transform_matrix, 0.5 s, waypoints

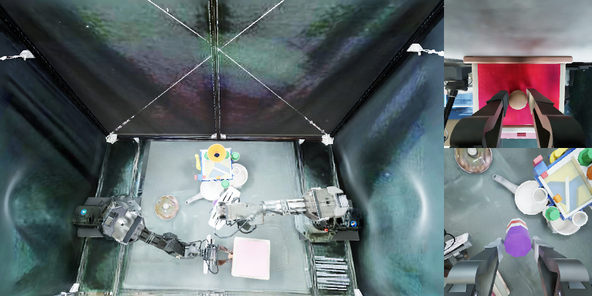R 16 -14 267, 29 18 -94, 84 -52 16, 35. L -166 -59 53, -7 -94 -32, 100 -7 0, 21. Camera -188 -37 1241, 41 1 -91, 1 -100 -1
right matrix: 0.463 0.839 0.286 0.016 0.836 -0.520 0.175 -0.014 0.296 0.158 -0.942 0.267; gripper: 0.035
left matrix: 0.023 0.997 -0.071 -0.166 0.320 -0.074 -0.945 -0.059 -0.947 -0.001 -0.321 0.053; gripper: 0.021

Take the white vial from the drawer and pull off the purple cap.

right matrix: 0.463 0.839 0.286 0.016 0.835 -0.521 0.176 -0.014 0.297 0.157 -0.942 0.267; gripper: 0.020
left matrix: 0.025 0.997 -0.070 -0.165 0.318 -0.074 -0.945 -0.062 -0.948 0.002 -0.319 0.053; gripper: 0.040
